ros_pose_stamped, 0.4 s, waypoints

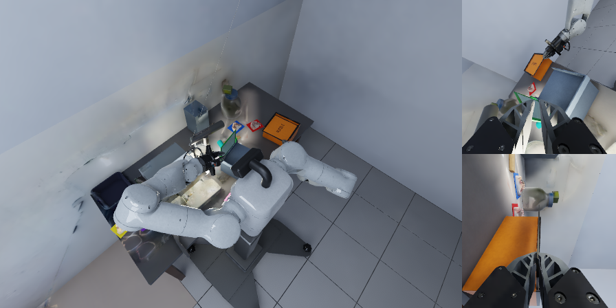R 169 -534 103, 93 -36 0, 0 -1 100, 3. L 278 -94 301, -3 -90 -44, -57 38 -73, 7. Camera -181 348 1260, 38 -41 -83, -72 -69 1
right_pose: {position: {x: 0.1689, y: -0.5343, z: 0.1030}, orientation: {x: 0.585, y: 0.399, z: 0.403, w: 0.579}}
right_gripper: {position: 0.0031}
left_pose: {position: {x: 0.2775, y: -0.0944, z: 0.3009}, orientation: {x: 0.246, y: -0.813, z: 0.499, w: 0.170}}
left_gripper: {position: 0.0069}

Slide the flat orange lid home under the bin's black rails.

right_pose: {position: {x: 0.1716, y: -0.5512, z: 0.1025}, orientation: {x: 0.586, y: 0.400, z: 0.402, w: 0.579}}
right_gripper: {position: 0.0000}
left_pose: {position: {x: 0.2670, y: 0.0269, z: 0.3112}, orientation: {x: 0.406, y: -0.761, z: 0.440, w: 0.250}}
left_gripper: {position: 0.0065}
